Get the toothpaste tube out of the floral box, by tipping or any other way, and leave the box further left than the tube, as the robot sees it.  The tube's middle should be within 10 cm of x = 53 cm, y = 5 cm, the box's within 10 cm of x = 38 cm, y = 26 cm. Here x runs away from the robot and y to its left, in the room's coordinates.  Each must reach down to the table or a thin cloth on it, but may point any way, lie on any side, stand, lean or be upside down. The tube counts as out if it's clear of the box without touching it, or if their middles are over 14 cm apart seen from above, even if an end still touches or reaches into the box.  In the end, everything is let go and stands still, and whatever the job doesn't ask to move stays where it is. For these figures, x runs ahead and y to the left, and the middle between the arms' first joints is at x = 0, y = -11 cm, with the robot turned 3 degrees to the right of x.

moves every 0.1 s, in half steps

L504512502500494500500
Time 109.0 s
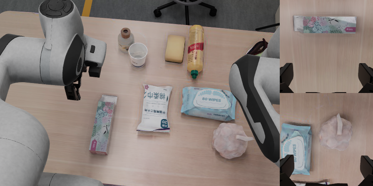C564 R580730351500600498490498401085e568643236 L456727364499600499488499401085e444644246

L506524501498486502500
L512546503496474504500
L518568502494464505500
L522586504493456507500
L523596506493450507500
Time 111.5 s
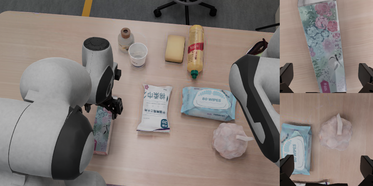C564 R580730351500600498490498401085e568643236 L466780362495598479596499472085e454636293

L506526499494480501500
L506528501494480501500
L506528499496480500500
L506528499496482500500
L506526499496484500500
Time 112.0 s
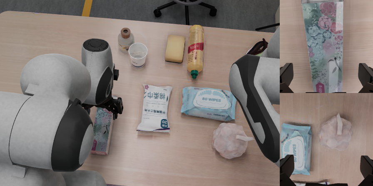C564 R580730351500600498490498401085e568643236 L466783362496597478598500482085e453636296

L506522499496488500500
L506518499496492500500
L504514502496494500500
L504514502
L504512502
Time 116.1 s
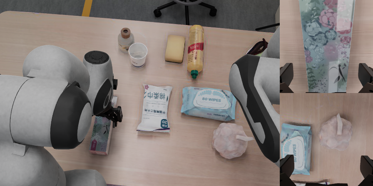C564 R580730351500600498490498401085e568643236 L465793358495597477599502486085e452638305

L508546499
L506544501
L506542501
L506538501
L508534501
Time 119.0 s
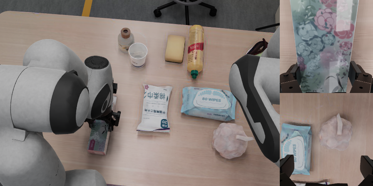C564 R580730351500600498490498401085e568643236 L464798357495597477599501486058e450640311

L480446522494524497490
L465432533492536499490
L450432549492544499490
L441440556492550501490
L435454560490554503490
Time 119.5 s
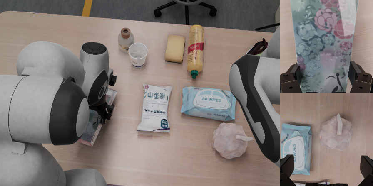C564 R580730351500600498490498401085e568643236 L457789363489596475593501463058e450638306

L437466560488554503490
L441476562486554503490
L448484565484556503490
L454492567482556506490
L460498568481554508490
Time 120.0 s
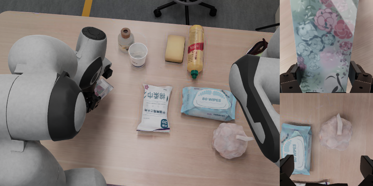C564 R580730351500600498490498401085e568643236 L446783374474594477574504433058e449639307

L466502569481552508490
L468504571479552510490
L474502569479550514490
L482502564479546516490
L493504551483536514490
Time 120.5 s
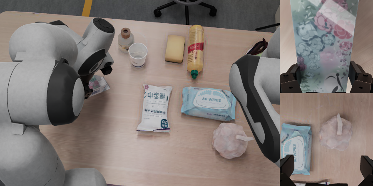C564 R580730351500600498490498401085e568643236 L439781384460589479552504415058e447641314

L502500542481528516490
L505498536481522516490
L507496531483518516490
L511496529484514518490
L512494525484510522490
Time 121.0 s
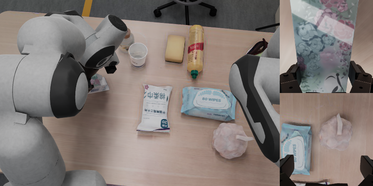C564 R580730351500600498490498401085e568643236 L439779389446582479539503408058e449644320

L514496519484506522490
L516498519486502519490
L515502515489500515490
L513504513491498511490
L511506511493498507490
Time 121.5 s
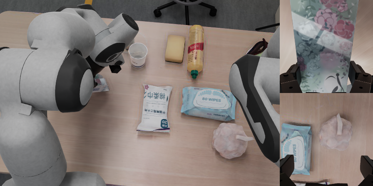C564 R580730351500600498490498401085e568643236 L440777391438575476537501407058e451646324

L509506509494498505490
L507506507494500505490
L507506507
L509506505
L509508505
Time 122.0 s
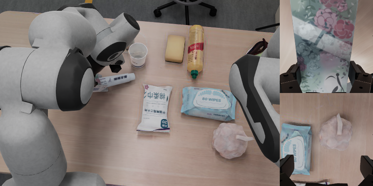C564 R580730351500600498490498401085e568643236 L440777391437574476537501407058e451647325

L509508505
L507508505
L504506504
hold
hold
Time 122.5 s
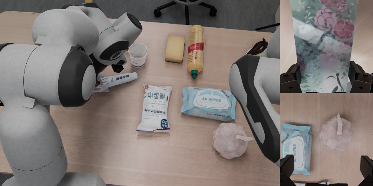C564 R580730351500600498490498401085e568643236 L441779392436573474537500407058e451648328

L498496498
L498496498
L498496496
L498496496
L500496496
L500496498
L500496498
L500496498
L500496498
L500496498
L500496498
L500496496
L500496496
L500498496
L499500494
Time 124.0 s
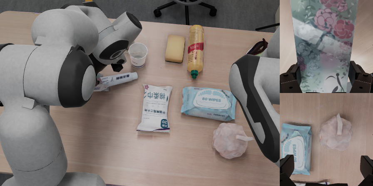C564 R580730351500600498490498401085e568643236 L441778392436573475537500407058e451648328

L501502494
L502502496
hold
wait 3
L490502497
L477504492
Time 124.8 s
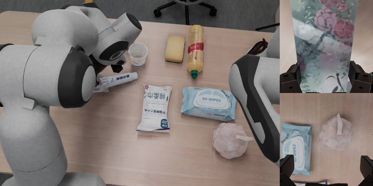C564 R580730351500600498490498401085e568643236 L441778392436572474537500407058e451648327

L456508482502500496490
L437512476501500494490
L427522473506502481490
L419532471511502471490
L421538473515504462490
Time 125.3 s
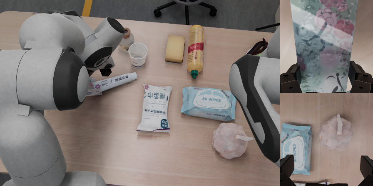C564 R580730351500600498490498401085e568643236 L431783388445580476539500408058e448645323

L425542473516504460490
L437544474516504460490
L450544477515504462490
L468536481511504471490
L476534484508502475490
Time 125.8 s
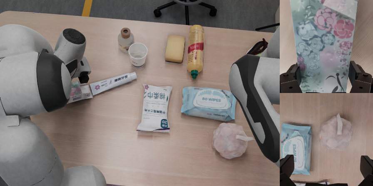C564 R580730351500600498490498401085e568643236 L421790384464592486538501408058e441643318

L485530489506502479490
L487528493506502481490
L487526495505502484490
L487526495503502486490
L487528495501502488490
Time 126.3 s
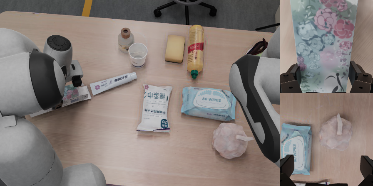C564 R580730351500600498490498401085e568643236 L418794383474596491538502408058e438643317

L490530497499502490490
L492530497499502492490
L494530499497502492490
L494532501497502494490
L494530501497502494490
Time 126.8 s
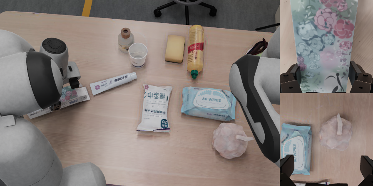C564 R580730351500600498490498401085e568643236 L417795382476597492538502408058e437643317

L494528503497502494490
L496526502498502496490
L496524502
L496524502
L496524502
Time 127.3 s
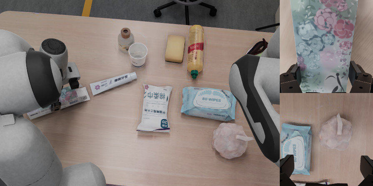C564 R580730351500600498490498401085e568643236 L417795382476597492539502408058e436643318

L496522502
L494518505
L495510509
L497502510
L499500508
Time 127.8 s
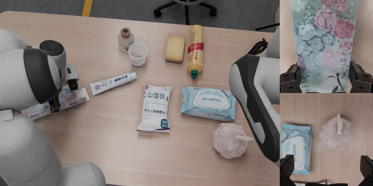C564 R580730351500600498490498401085e568643236 L416798381478597491538500408058e435645320

L501500506
hold
hold
hold
hold
hold
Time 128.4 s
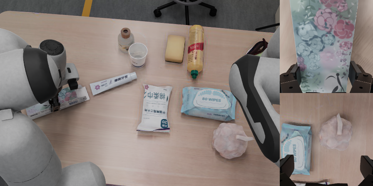C564 R580730351500600498490498401085e568643236 L416798382478597492537501407058e435645320

L502500498498500500527
L502498498498500500527
L502496498498500500527
L502492498500500500518
L504468502500498500506
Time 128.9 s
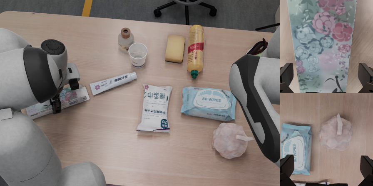C564 R580730351500600498490498401085e568643236 L417799382478597491537500407085e435645320

L506444503
L513414505
L516388503
L516380499
L515380493
